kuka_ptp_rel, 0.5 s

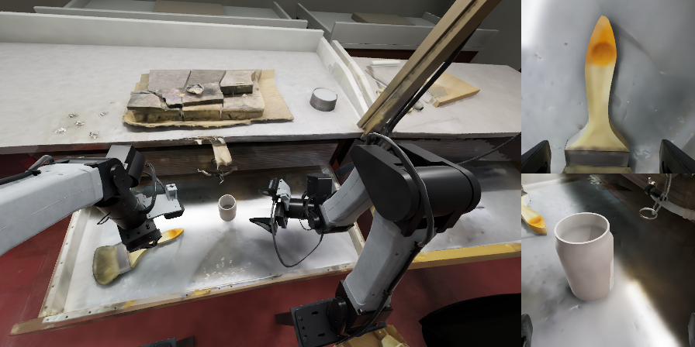R joints -4 114 24 44 -61 -40, 306 -104 72, 39 85 -34, 90 -43 -3, 98. L joints -9 95 56 -52 1 60, 266 189 100, -1 -1 -100, -93 -37 1, 70. Camera 45 0 629, 55 -20 -81, -20 -97 10

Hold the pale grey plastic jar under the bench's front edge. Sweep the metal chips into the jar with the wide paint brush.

R: PTP_REL {A1 1.01, A2 5.92, A3 0.95, A4 6.48, A5 -1.54, A6 0.16}
L: PTP_REL {A1 0.11, A2 0.92, A3 -1.46, A4 2.41, A5 -0.10, A6 0.53}
L: GRIP(69.0)
